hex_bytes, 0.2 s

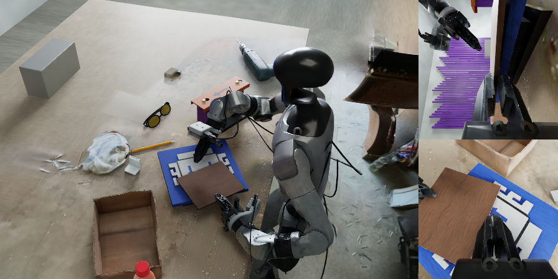R -33 940 972, -42 71 -57, -80 1 60, 0. L 30 978 853, -51 0 86, -1 100 0, 5. Camera 1047, 0 66 75, 100 0 0

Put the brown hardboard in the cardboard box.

800800800800800800FFF7FF7A77FD8097FF7FCFFF
